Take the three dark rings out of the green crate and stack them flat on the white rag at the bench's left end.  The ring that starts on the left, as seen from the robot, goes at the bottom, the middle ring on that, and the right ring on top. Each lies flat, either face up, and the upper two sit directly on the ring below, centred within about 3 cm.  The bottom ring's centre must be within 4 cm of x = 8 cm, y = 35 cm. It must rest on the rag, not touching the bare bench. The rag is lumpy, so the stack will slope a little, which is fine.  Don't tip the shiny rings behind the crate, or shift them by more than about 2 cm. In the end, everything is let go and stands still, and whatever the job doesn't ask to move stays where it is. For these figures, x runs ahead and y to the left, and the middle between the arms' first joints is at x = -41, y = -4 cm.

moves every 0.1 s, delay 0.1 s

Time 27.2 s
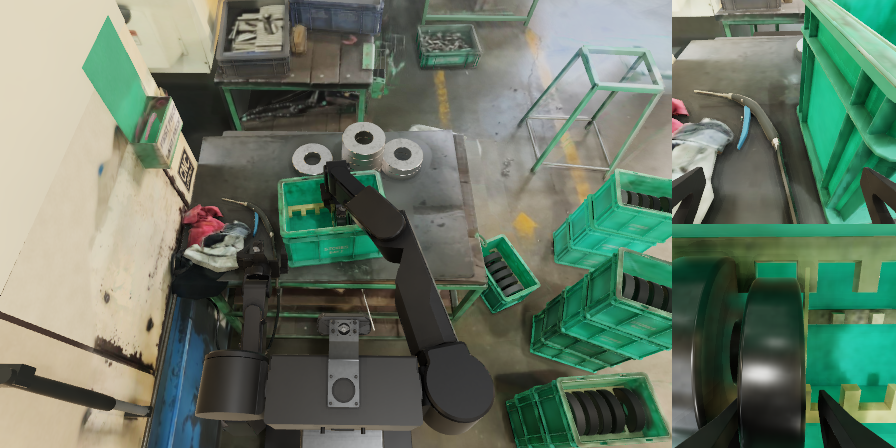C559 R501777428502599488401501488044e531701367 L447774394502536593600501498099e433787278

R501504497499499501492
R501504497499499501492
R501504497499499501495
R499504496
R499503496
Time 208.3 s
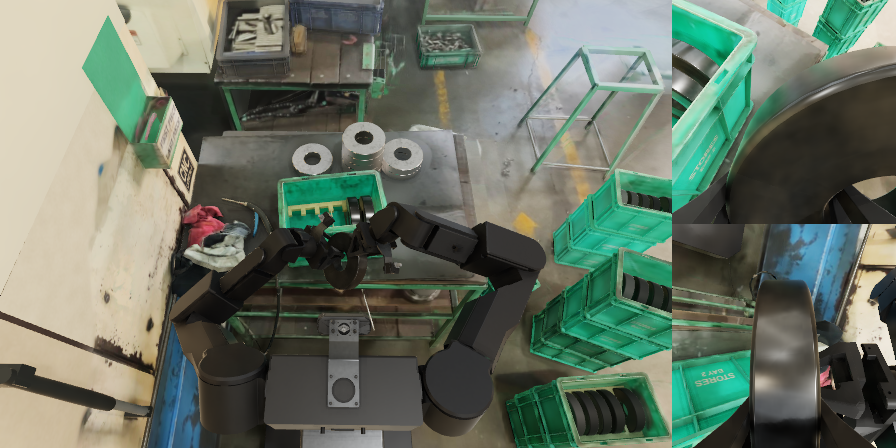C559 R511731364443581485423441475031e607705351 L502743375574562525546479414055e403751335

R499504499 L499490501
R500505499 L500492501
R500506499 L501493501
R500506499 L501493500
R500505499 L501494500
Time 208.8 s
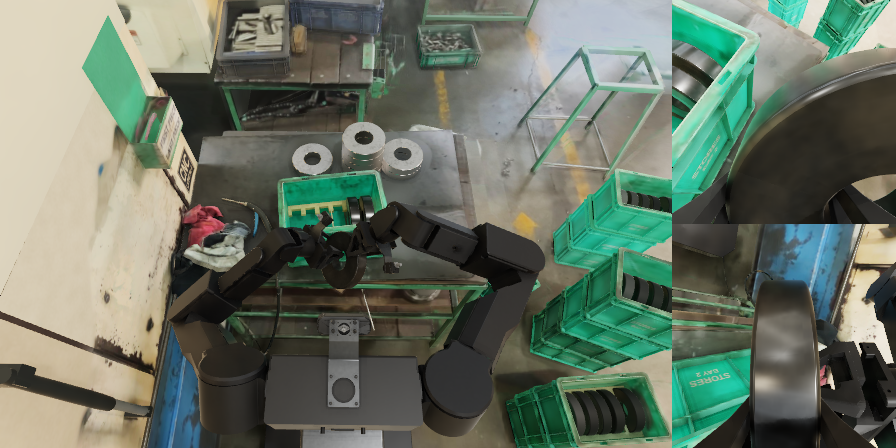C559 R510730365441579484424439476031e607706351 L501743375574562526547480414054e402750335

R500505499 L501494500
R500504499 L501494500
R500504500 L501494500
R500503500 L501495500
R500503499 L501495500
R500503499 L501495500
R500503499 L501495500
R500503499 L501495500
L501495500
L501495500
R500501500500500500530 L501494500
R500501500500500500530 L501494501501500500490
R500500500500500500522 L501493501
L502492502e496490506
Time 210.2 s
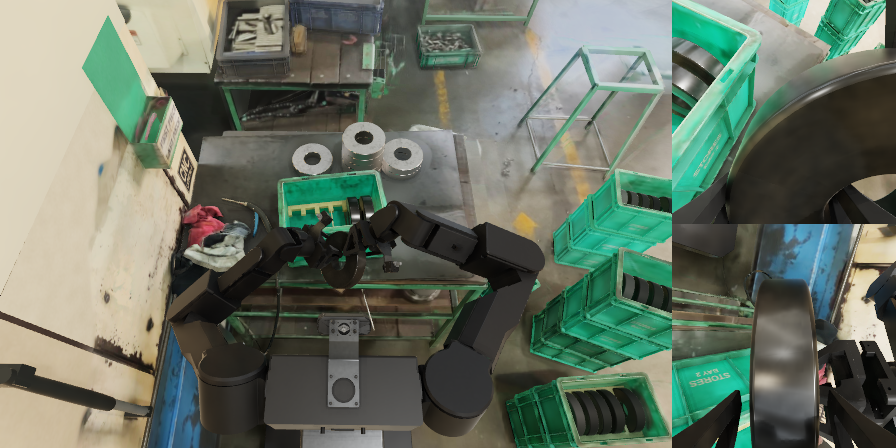C559 R510730365441579484424439476058e607706351 L501743376573563526547479414054e402749335

R503496500 L501492502e495489505
R505493500 L500493502
R500500500 L500500500500500500490
R500500500500500500500 L500500500
R501498499 L503500496
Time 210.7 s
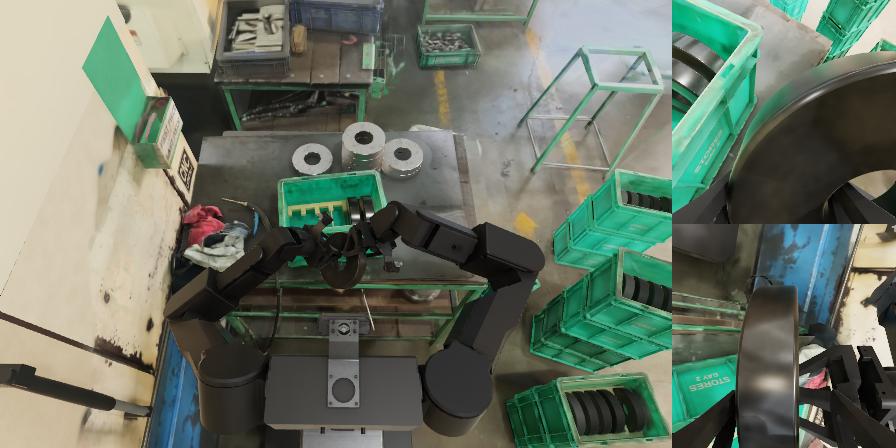C559 R510730364442579482424439476059e607706351 L500744376572564525548480414054e400747336

R501498501 L505501492
R501498501 L508501487
R501498501 L511501483
R501498501 L513501481
R501498501 L515500480
R501498501 L516499481500502498490
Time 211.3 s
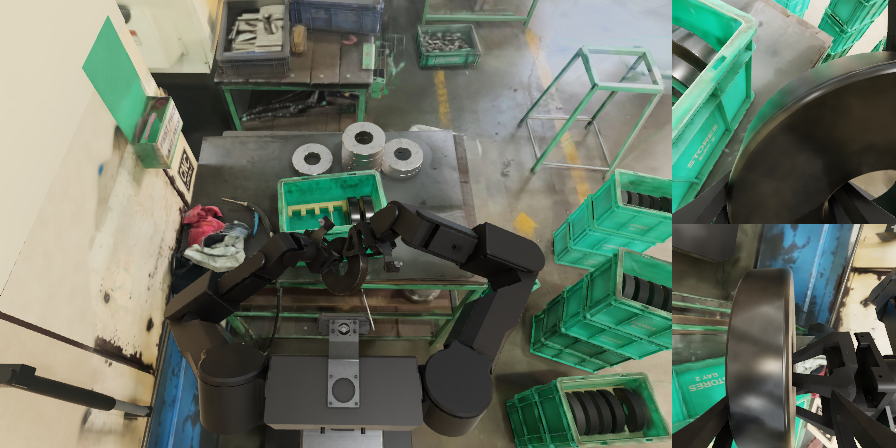C559 R510730364442579482424439476060e607706351 L501745372571565526549480415054e401748335

L516499481500503498490
L518499479500504498490
L520500476500504497490
L522501474500505497490
L523501472500506497490
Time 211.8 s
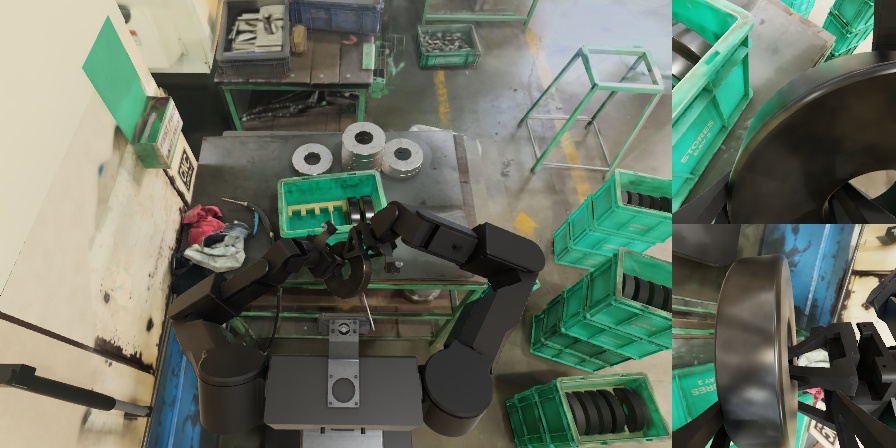C559 R511731363443580481424439477062e607706351 L503745369569566529552481417054e403749335

L519500477499506497490
R498498501 L517500479499506497490
R498498501 L516500481499506497490
R498498500 L515501483499505497490
R499498501 L513501485499504497490
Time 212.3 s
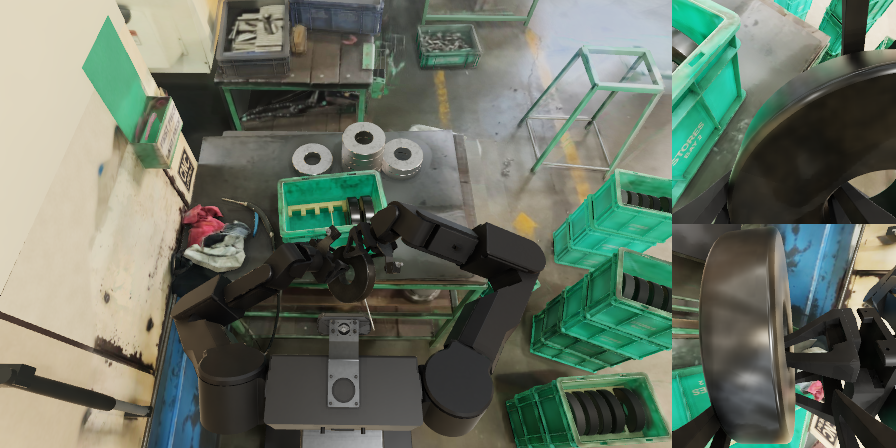C559 R511731363442580481424439477062e607706351 L505745367570566528551482416054e404750336

R499499500 L513501486499504497490
L512501486499504497490
L507499492499502498490e505505500
L496493502500500500490e498497501
L490490507500499501490e495493502
L491490509e495493502
L496491509502497499490
L501493505501498498490
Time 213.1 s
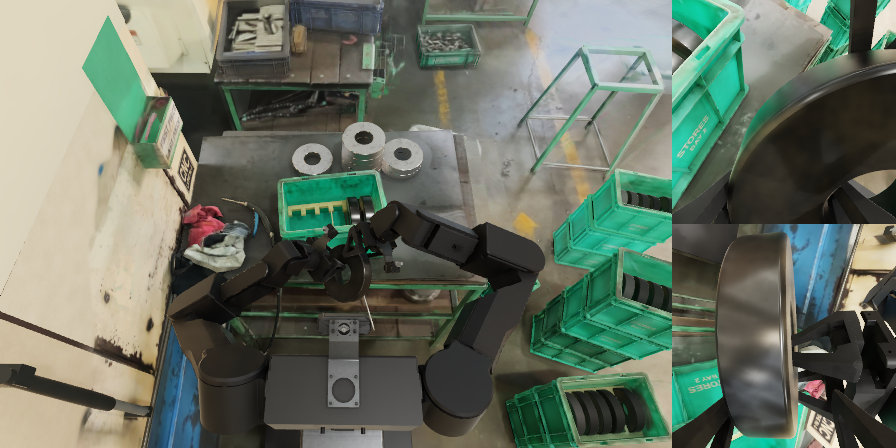C559 R510730364442579481425439476061e607706351 L502745367568568527552482416054e403749336

L503493502
L503493502
L503493502502500498490
L503493502502500498490
L503493502
L503493502
L503493502
L503493502
L503493502
L503493502
L503493502
L503493502
L503493502
L503493502
L503493502
L503493502
L503493502
L503493502
L503493502
L503493502
L503493502
L503493502
L503493502
L503493502
L503493502
L503493502
L503493502
L503493502
L503493502
R503496501500500500512 L503493502
R506492502500500500512 L503493502
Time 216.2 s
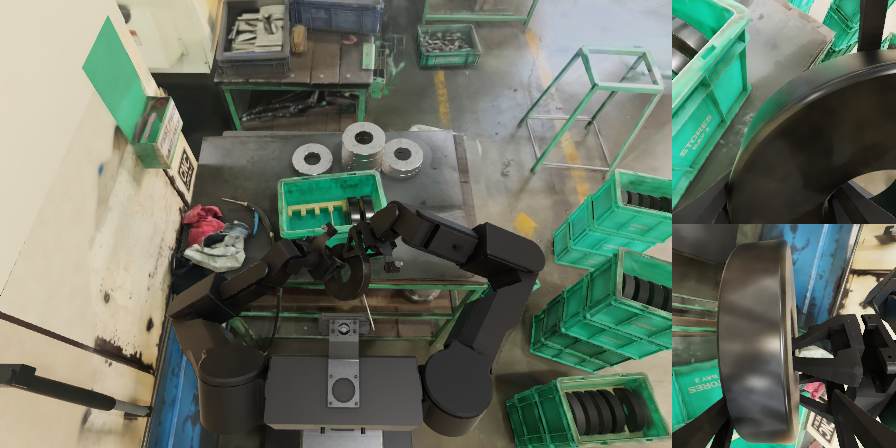C559 R510730364442579481425439476063e608706351 L502744368568568528553481417054e402748336

R512484506501500500510 L503493502
R519476510 L503493502
R520476520502504498500 L503493502
R516480523501504496500 L503493502
R508488532501504492500 L503493502
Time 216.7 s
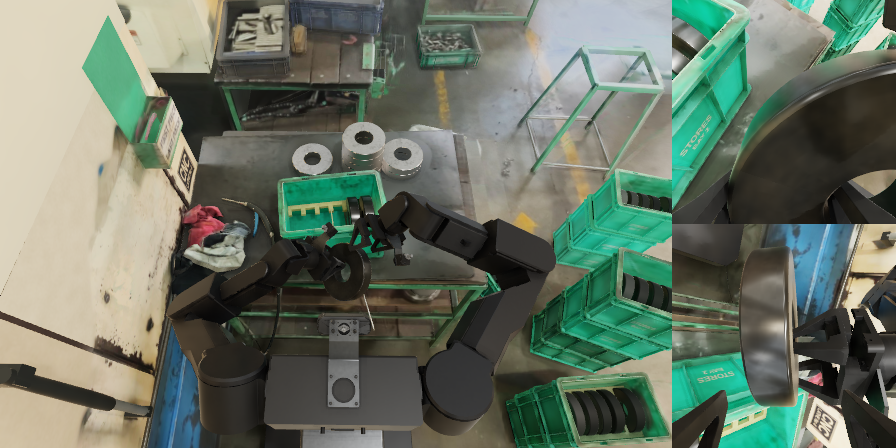C559 R515723366443580480424440475074e610699349 L502744368568568528553481417054e402748336

R504495541501505488500e484456509 L503493502
R500498530500504492500e487463507 L503493502
R493499527500502491490 L503493502
R491505531500502488490 L503493502
R488506538501503487494 L503493502
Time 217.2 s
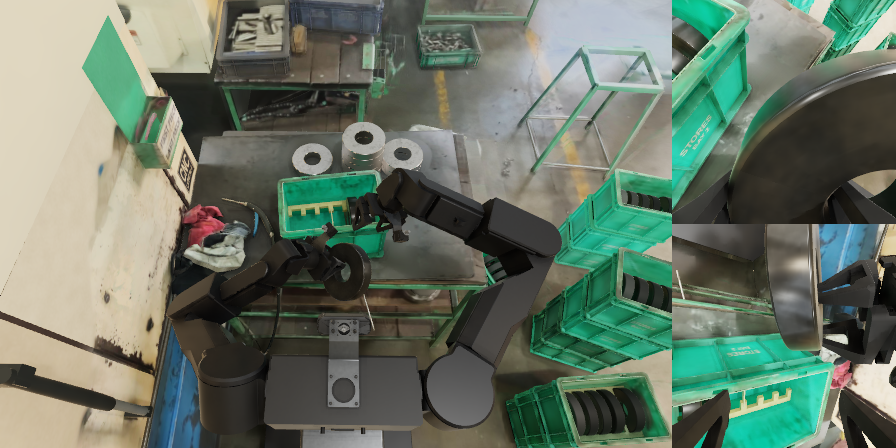C559 R518722380456588483414453479067e604684352 L502744368568568528553481417054e402748336

R489503538501503488494e461463514 L503493502
R492505540501504487494e459461511 L503493502
R495503540502505486500 L503493502
R493508539502504488495 L503493502
R495515537501503490495 L503493502
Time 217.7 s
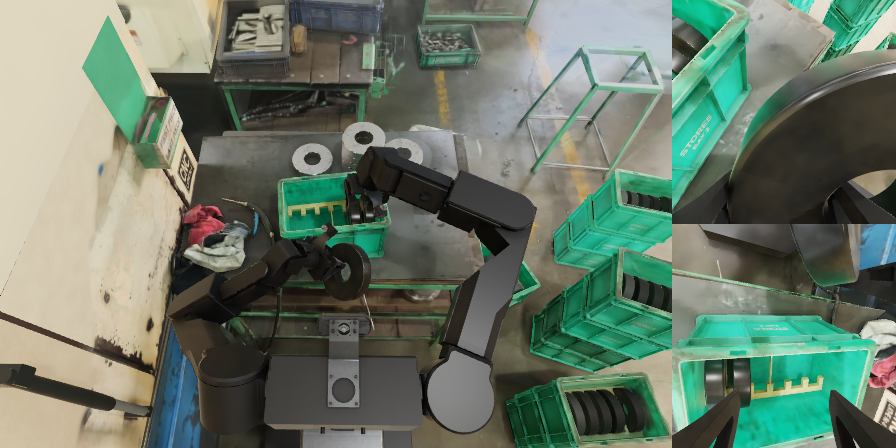C559 R513726396476596485406473481057e586671359 L502744368568568528553481417054e402748336

R497515536501504490500e458485507 L503493502
R499518534500504492495e460488506 L503493502
R502518535502503491495 L503493502
R502520535502504493500 L503493502
R502515522501503495500 L503493502
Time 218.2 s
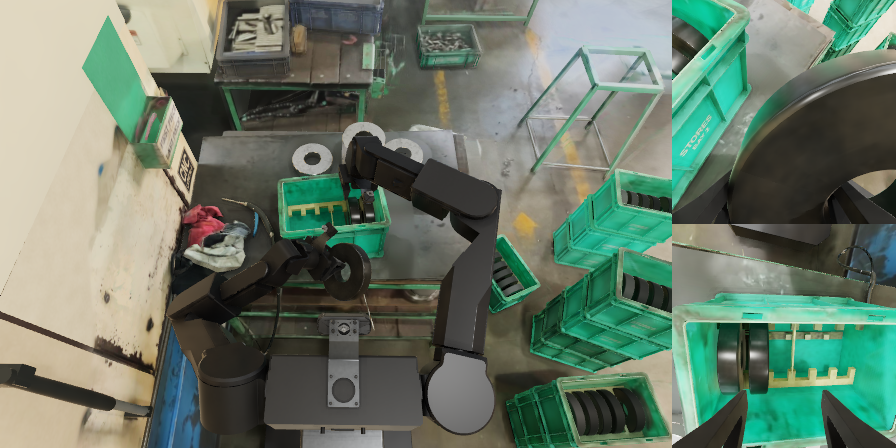C559 R512734412489598486402487483048e568668363 L502744368568568528553481417054e402748336

R501523519500502495500e471505505 L503493502
R501529522499501494500e465510506 L503493502
R501529528501503492500 L503493502
R500532525501503495493 L503493502
R503537520500503495493 L503493502
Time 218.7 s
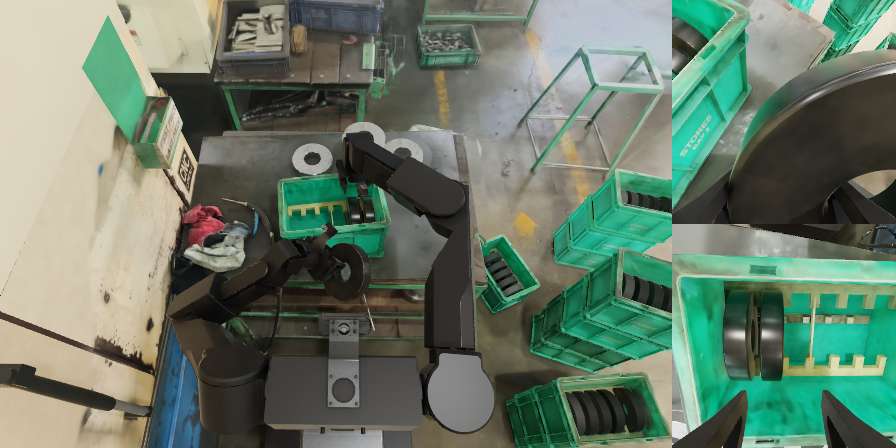C559 R512744423497599487401495485046e555672366 L502744368568568528553481417054e402748336

R503526511499503497500 L503493502
R500523506 L503493502
R499521505500500499500 L503493502
R499526504 L503493502
R498527500 L503493502
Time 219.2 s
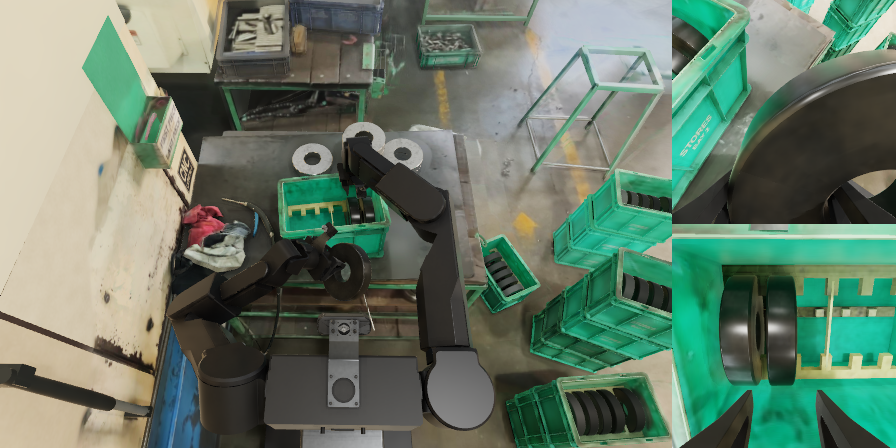C559 R514754428500599486401498487041e548681368 L502744368568568528553481417054e402748336

R498521499 L503493502
R499515500 L503493502
R499513500 L503493502
R498513499 L503493502
R498512498 L503493502
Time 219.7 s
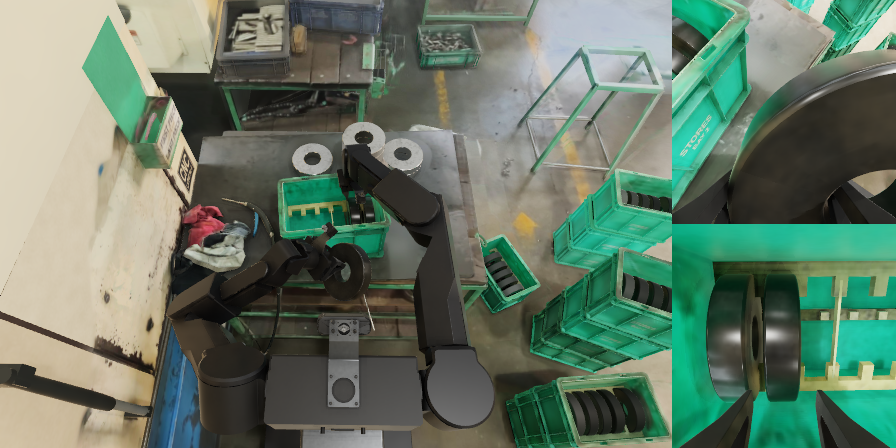C559 R514761428500599486401498488041e547686369 L502744368568568528553481417054e402748336

R498512499 L503493502
R498513499 L503493502
R498513499 L503493502
R498510498 L503493502
R498506499 L503493502
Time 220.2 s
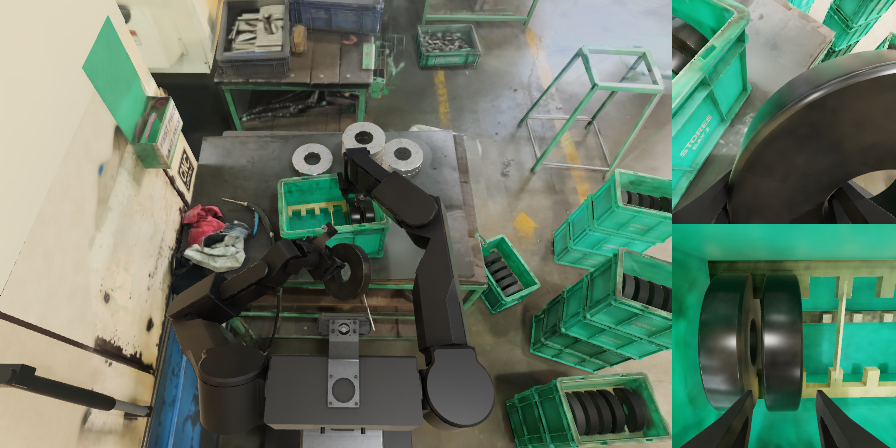C559 R514765428500599485401498488041e546688369 L502744368568568528553481417054e402748336

R498504499 L503493502
R498504499 L503493502
R498504500 L503493502
R498504500 L503493502
R499504499 L503493502
R500502499 L503493502
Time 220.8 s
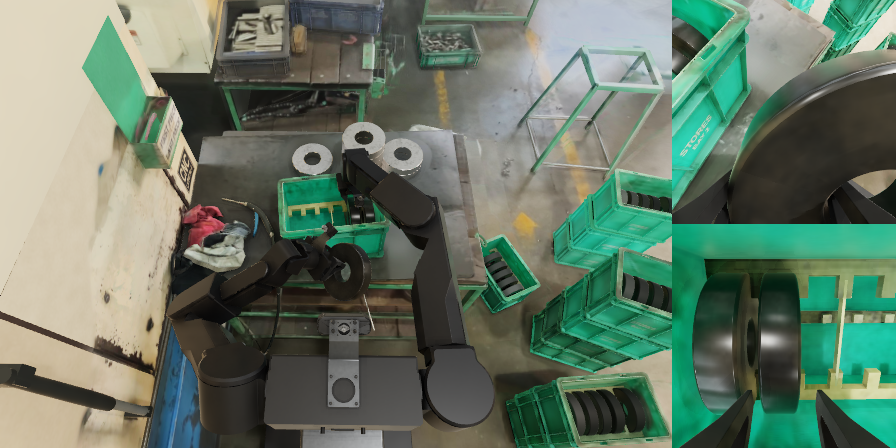C559 R513766428500599485401499487041e545689369 L502744368568568528553481417054e402748336

L503493502
L503493502
L503493502
L503493502
L503493502
L503493502
L502493503
L501493504502501499490e495488506
L499493506502502500490e492483508
L495494508503502504490
L494497510502501503490
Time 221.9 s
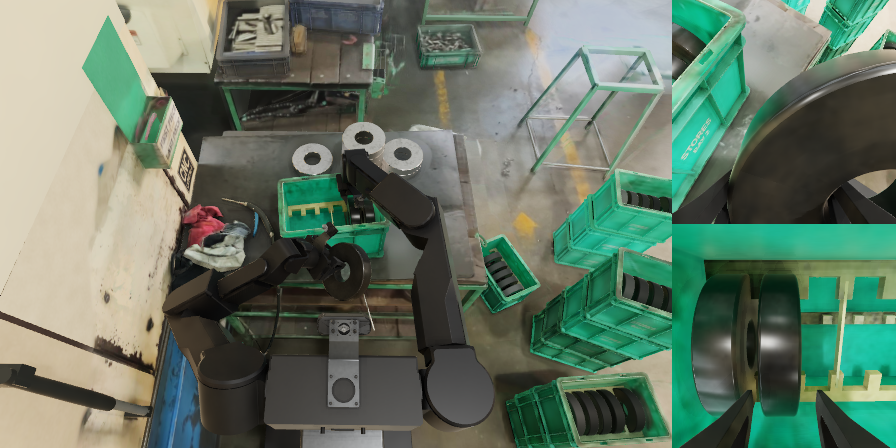C559 R513766428501599485401499487041e545689369 L501743368568568527550483415054e400744338

L494498512501503504490
L492497513501504506490e490474509
L488495519502503508490e488466512
L485494522503503509490
L488496519501500505490
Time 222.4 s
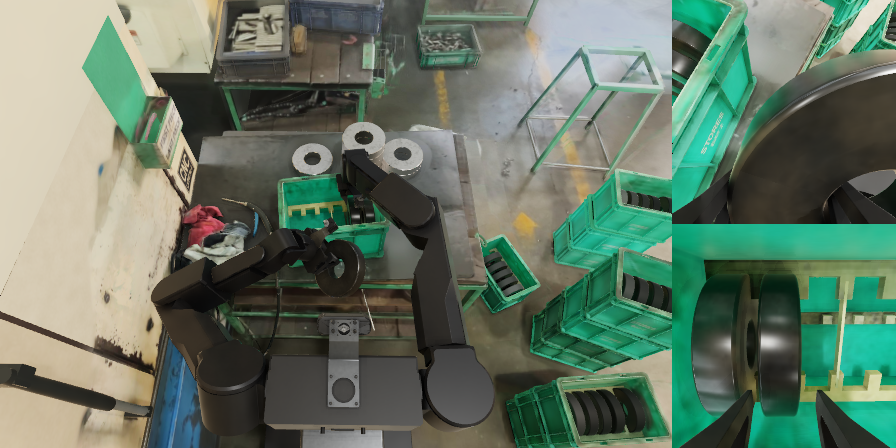C559 R513766428501599485401499487041e545689369 L498743372563575522543490410054e396734341

L491498516500500504490
L493498512500502504490e493477505
L492496513501502504490e492473506
L490494515503500504490
L490495517501498503490
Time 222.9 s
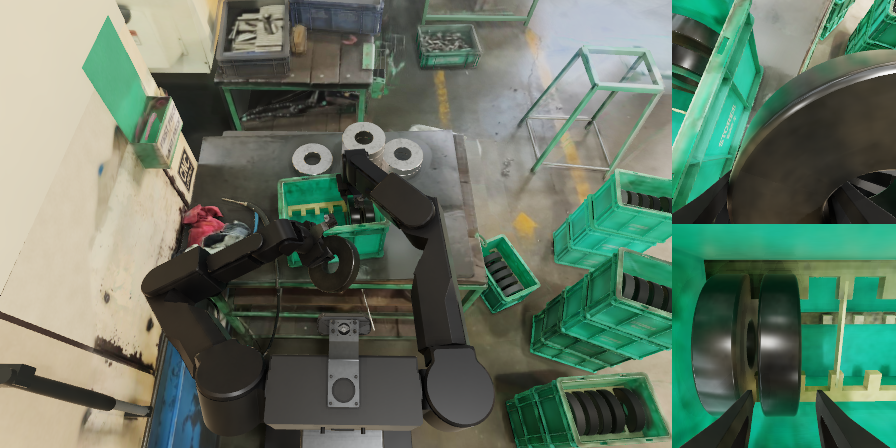C559 R513766428501599485401499487041e545689369 L495743375558579520538495408054e394725344

L492497515500499503490
L493496513500499502490e496481503
L493495513501499502490e495479503
L491494513502499503490
L493495513
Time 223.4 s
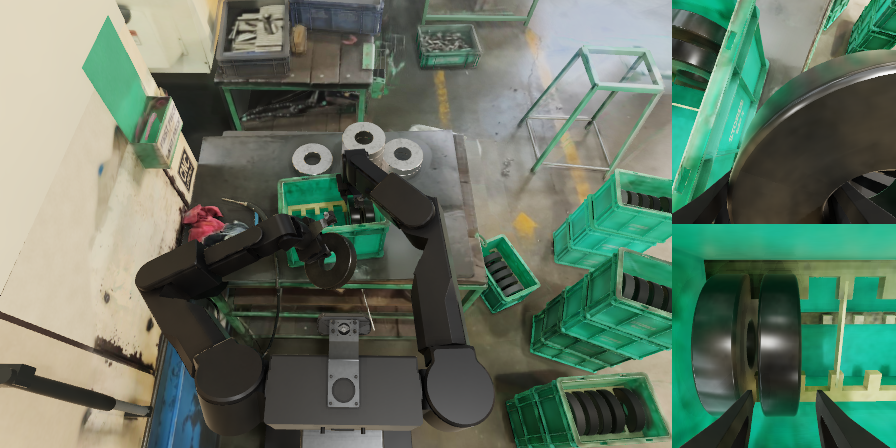C559 R513766428501599485401499487041e545689369 L493743377555582518536497407054e393720345

L495496511500497500490
L495496509
L495495509
L496495509
L496495509
L496495509
L496495509
L496495509
L496495509
L496495509
L496495509
L496495509
L496495509
L496495509
L495495509
L496495509
L495497509500498501490
L494499509
L492499511499498502490
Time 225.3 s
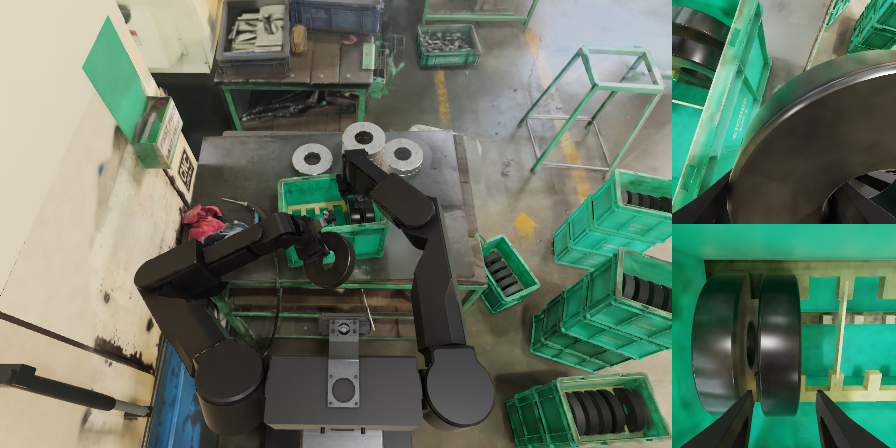C559 R513766428501599485401499487041e545689369 L492744377554582518535498406054e393719345

L489497514499498503490e496483501
L486496518500499505490e495477502
L483494520502500507490
L480494524501500507490
L478496526500501508490
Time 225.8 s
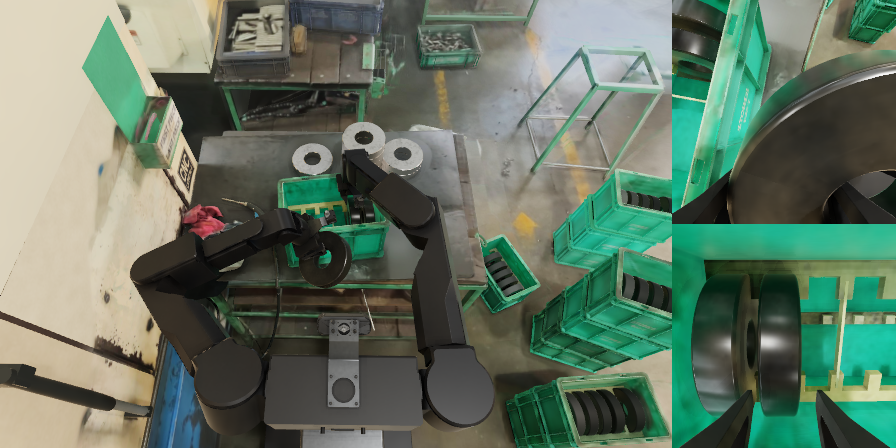C559 R513766428501599485401499487041e545689369 L490744379548586515529500404054e393712346

L474495530500501511490e499469505
L471493534500501512490e501463506
L466490536502502514490
L463491536501502514490
L462494532500502514490e502467502
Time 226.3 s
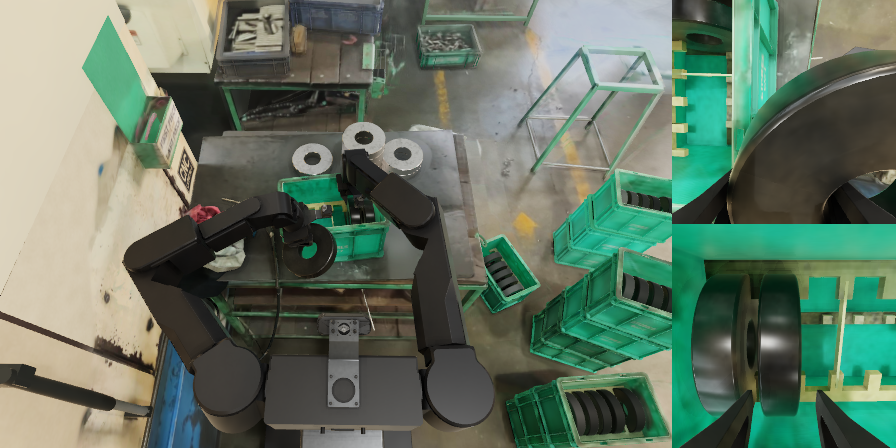C559 R513766428501599485401499487041e545689369 L479744387531595510514506401054e394701349

L460494529501502514490e502463501
L457490527502502515490
L456489527502502514490
L454491526502502514490e502471498
L452492527502501516490e504467498
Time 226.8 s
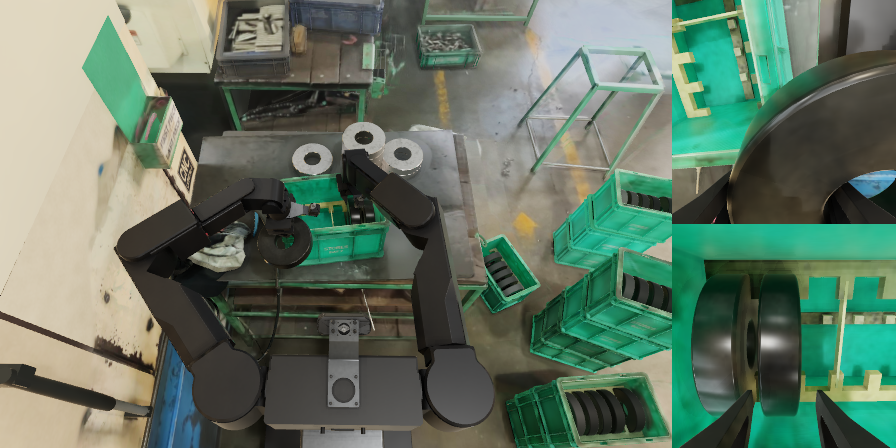C559 R513766428501599485401499487041e545689369 L464745393509599507496508400054e395690350

L449490526503501518490
L449491527504501517490
L464492522503498510490
L463493520502498511490e506476498
L457492520503502514490e508472499
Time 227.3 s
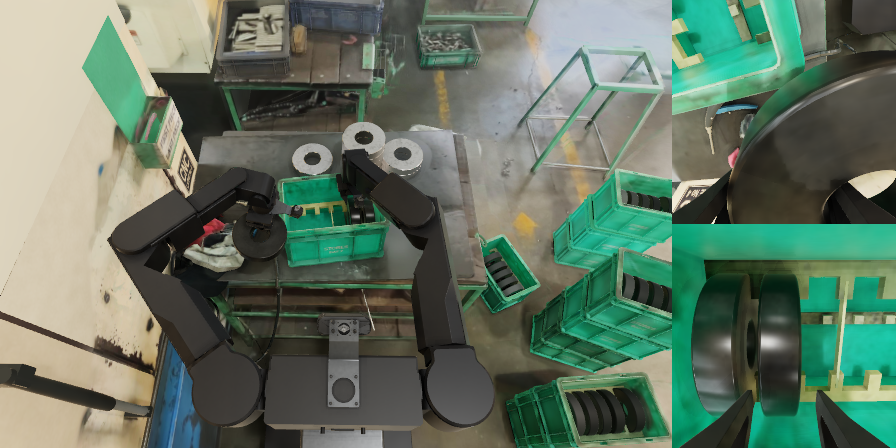C559 R513766428501599485401499487041e545689369 L449746398490599507483505402054e397682350

L447495523504501517490
L448502525503497511490
L459503518502496507490
L460513514500494505490e499498499
L458520513499494503490e497503499
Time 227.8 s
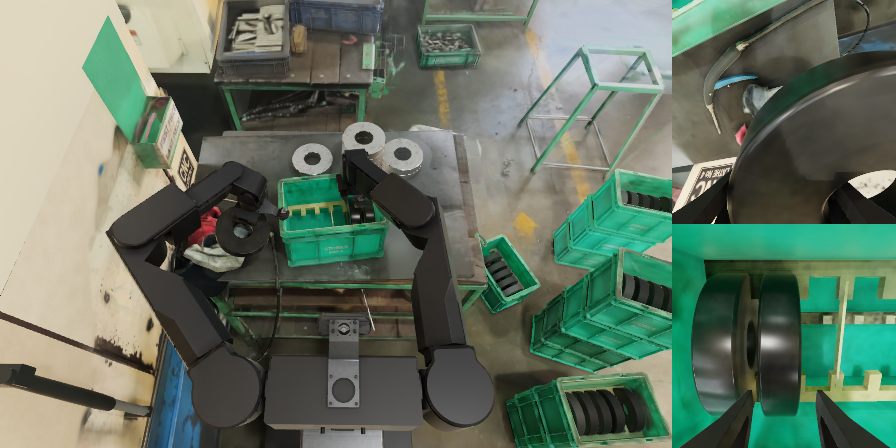C559 R513766428501599485401499487041e545689369 L437749402479597509473503404054e398678350

L453517514500494507490
L454516518501493505490
L457521515500494502490
L458523513500493502490
L455523510499493502490
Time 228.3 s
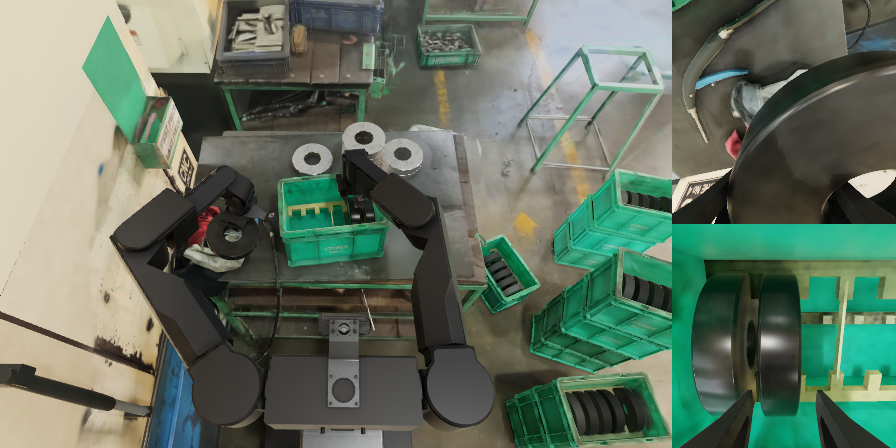C559 R513766428501599485401499487041e545689369 L427761405480598506472500404054e397684351

L452522511499494503490e495517498
L454518512500493503490e498512499
L454518509499494505490
L457521509498495504490
L462518507498494504490
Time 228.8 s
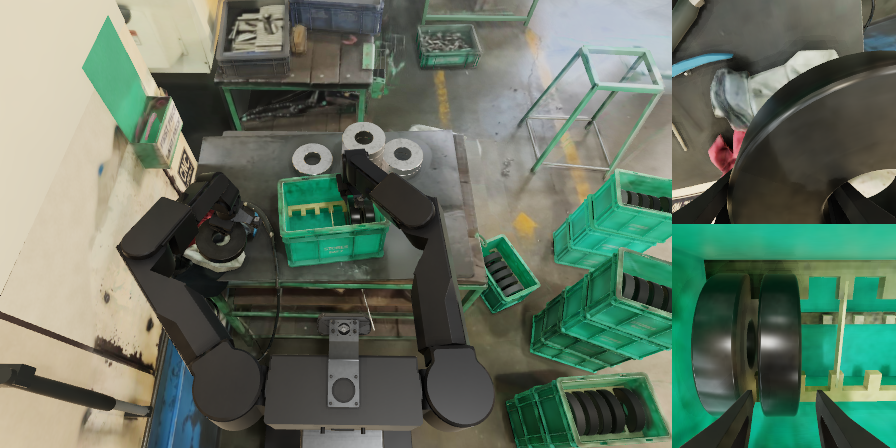C559 R513766428501599485401499487041e545689369 L415773409482598503471498404054e396693351

L466518503498494504490e508500506
L469518505498496504490e512496509
L464517508499498510490
L460513509501495510490
L461517505500495508490
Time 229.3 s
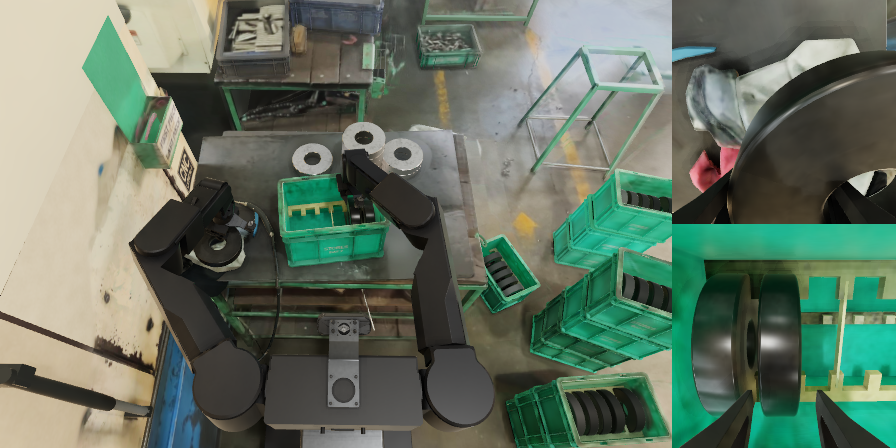C559 R513766428501599485401499487041e545689369 L410785411485599501471497404054e400697354

L461522499498495509490e511507508
L464520498499495510490
L466513500499495509490
L469507502500495508490
L468506505502496510490
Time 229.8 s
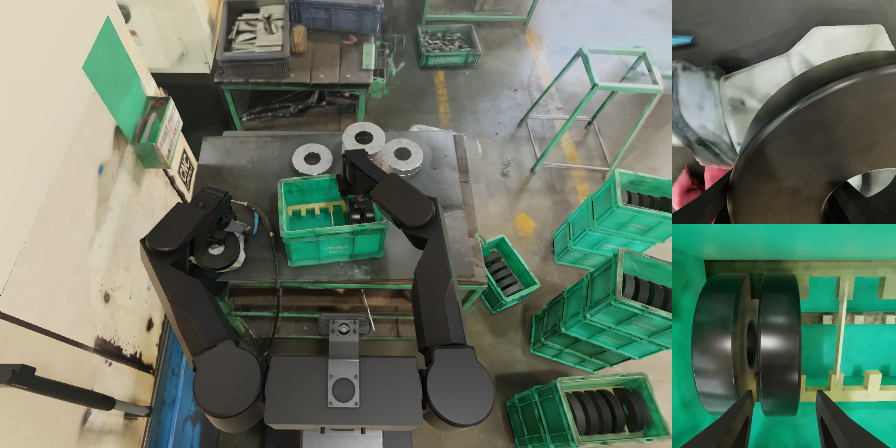C559 R513766428501599485401499487041e545689369 L406795411486599499472495404054e404701357

L467508504502495509490
L466510501500495509490
L468513498499496509490
L469514495499496510490
L470516492499497510490
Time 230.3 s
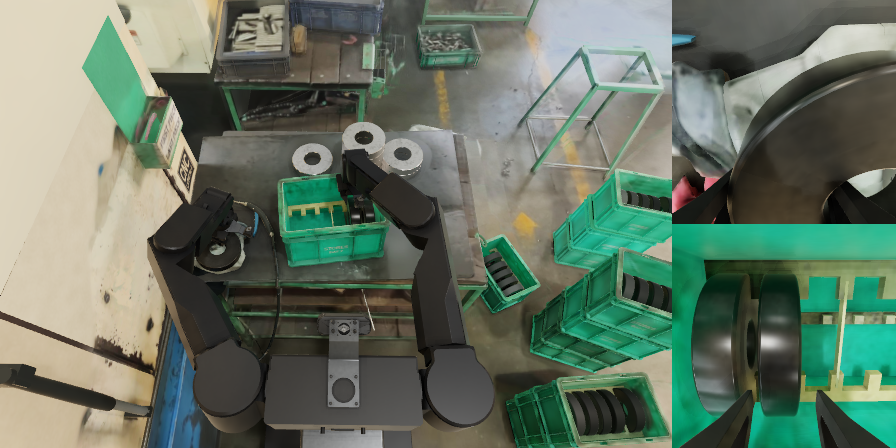C559 R513766428501599485401499487041e545689369 L406798413486599500473496404054e407703358

L470519490498497509490
L470520489498497509490
L470522488497497509490
L471525486497497509490
L470527485497497509490
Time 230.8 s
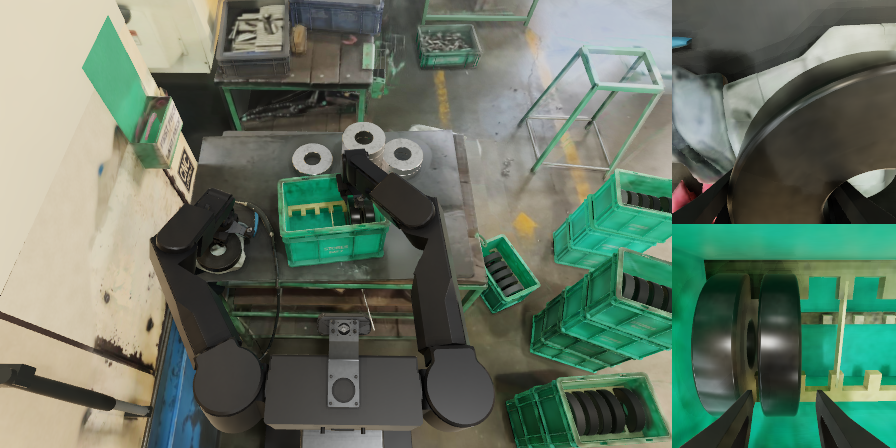C559 R513766428501599485401499487041e545689369 L406800413485599499473495404054e408704359

L471529483497497509490
L471530483497497509490
L471530482496497508490
L470529482496497508490
L470528482497498509490
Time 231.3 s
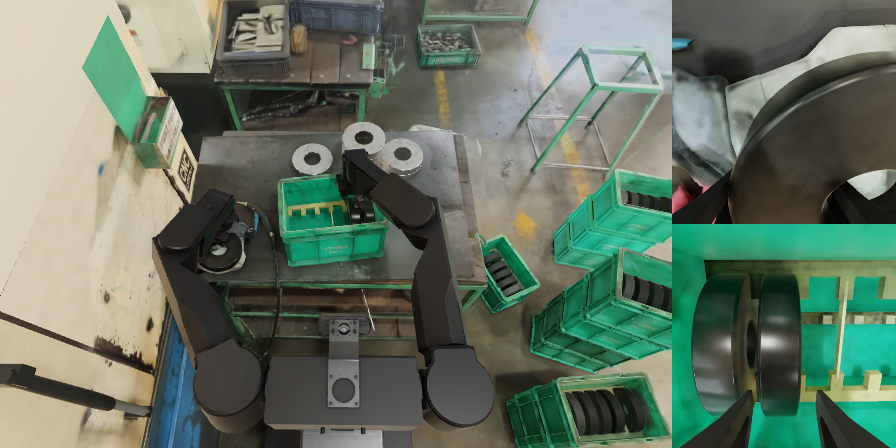C559 R513766428501599485401499487041e545689369 L407800413485599499473495404054e409705359

L471527482497498509490
L471527482497498509490
L470527481496498509490
L471527481496497509490
L471527481496497509490
L471527481496497509490
L470527481496497508490
L471527481496497508490
L470527481497498509490
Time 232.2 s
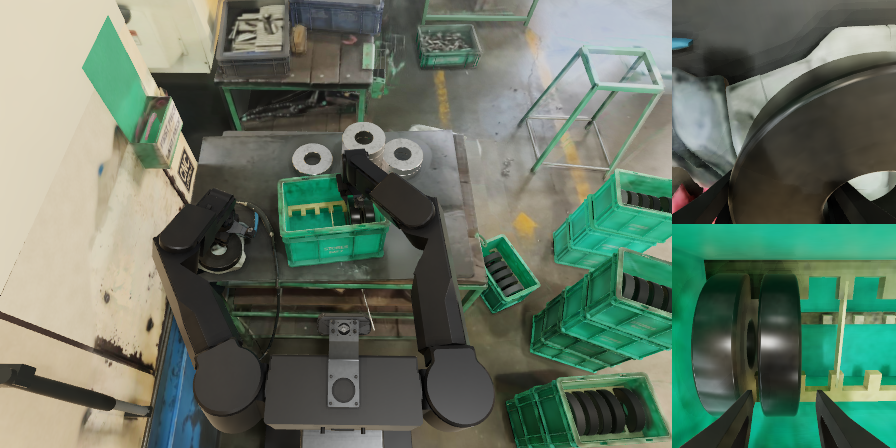C559 R513766428501599485401499487041e545689369 L406801414485599500473496404053e409705359

L474524482497498507490
L477524482496498506490
L477523482496498506490
L476523482496498506490
L475523481496498507490
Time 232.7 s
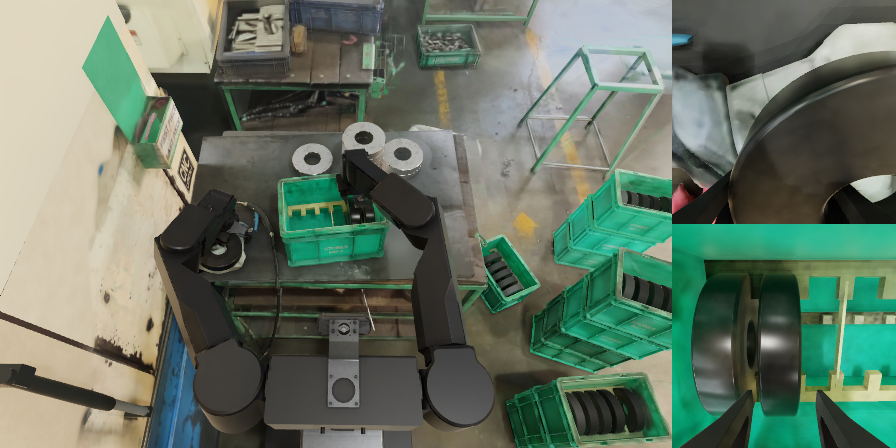C559 R513766428501599485401499487041e545689369 L406801414484599500473496404053e409706359

L476523481496498507490
L476523481496498506490
L477523482496498506490
L477523482496498506490
L476523481496498506490
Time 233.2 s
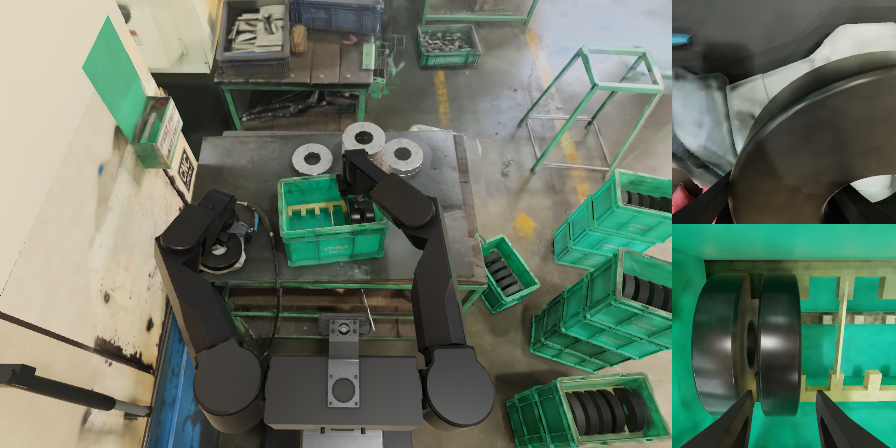C559 R513766428501599485401499487041e545689369 L406801414484599500473496404053e409706360

L476523481497498506490
L477523482497498506490
L500500500500500500490
hold
L494503498
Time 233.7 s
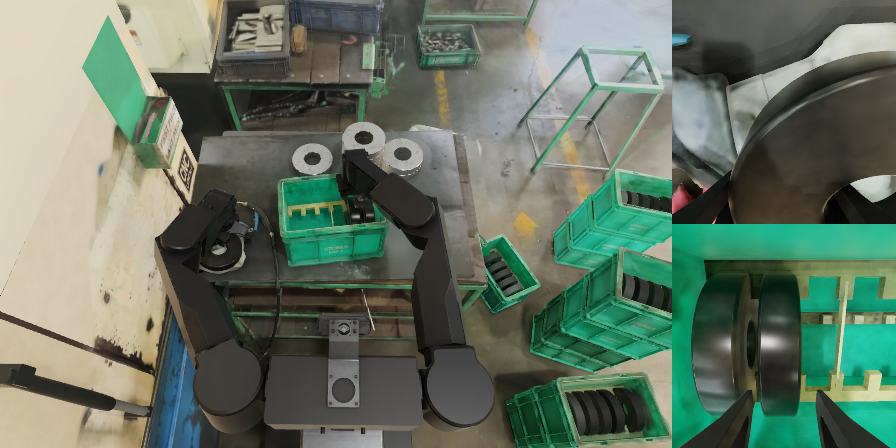C559 R513766428501599485401499487041e545689369 L406801414484599500473496404053e409706360

L491503498
L491503498
L491503498
L491503498
L492503498
L494503497
R500503500 L495503498500500501524
R500505501500500499500 L496502498500500501524
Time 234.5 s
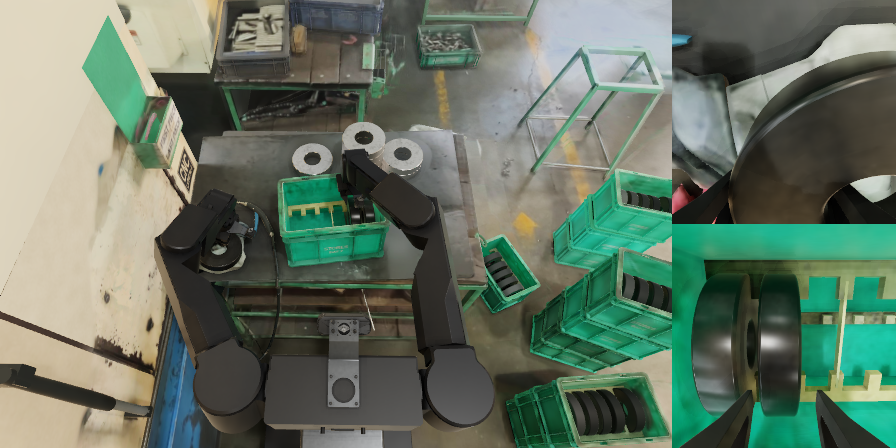C559 R513766428501599485401499487041e545690369 L406801414484599500473496404054e409706360

R500510500 L496502497499499501522
R500515500 L498503494498499501505
R499519498 L498499496
R499519497 L500496496
R499518497 L503486497
